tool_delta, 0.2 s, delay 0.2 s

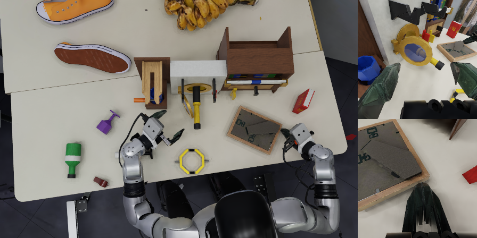R 371 1084 173, -48 64 60, 77 -1 63, 0. L -17 987 191, 73 28 62, 67 -12 -74, 82. Camera 1106, 0 98 20, 100 0 0

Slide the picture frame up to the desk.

R520493529500499501500
